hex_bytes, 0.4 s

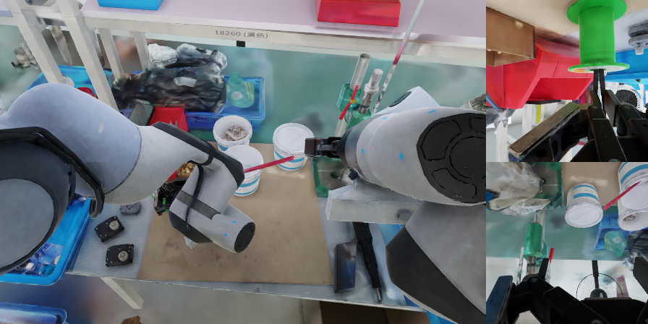R 185 425 383, 3 73 68, -100 0 5, 88. L -229 704 487, -68 38 63, -68 -1 -73, 13. Camera 811, 0 77 63, 100 0 0

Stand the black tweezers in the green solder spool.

8008008008008008000008117FA806800800800FF3
